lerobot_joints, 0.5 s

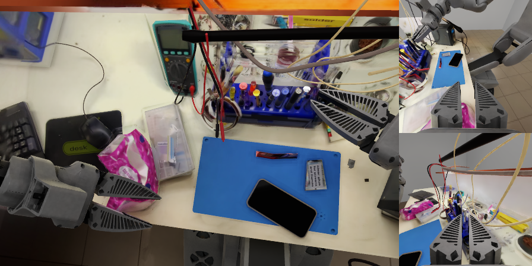R joints -65 -47 -23 -102 39 -27 34, 629 -50 164, 53 78 -35, 83 -56 0, 18. L joints -14 87 115 -96 -41 -13 -78, 390 257 151, -12 -68 -72, -98 18 0, 44. Camera 434 102 660, 22 14 -97, 12 -99 -12
{"right_j1.pos": -65.2, "right_j2.pos": -47.0, "right_j3.pos": -23.0, "right_j4.pos": -102.2, "right_j5.pos": 39.4, "right_j6.pos": -27.0, "right_j7.pos": 34.4, "right_grip.pos": 15, "left_j1.pos": -13.6, "left_j2.pos": 87.5, "left_j3.pos": 115.4, "left_j4.pos": -95.8, "left_j5.pos": -40.7, "left_j6.pos": -13.1, "left_j7.pos": -78.3, "left_grip.pos": 37}

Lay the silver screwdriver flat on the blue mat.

{"right_j1.pos": -62.5, "right_j2.pos": -44.7, "right_j3.pos": -25.0, "right_j4.pos": -100.5, "right_j5.pos": 38.2, "right_j6.pos": -27.8, "right_j7.pos": 34.2, "right_grip.pos": 15, "left_j1.pos": -13.6, "left_j2.pos": 87.5, "left_j3.pos": 115.4, "left_j4.pos": -95.8, "left_j5.pos": -40.7, "left_j6.pos": -13.1, "left_j7.pos": -78.3, "left_grip.pos": 37}
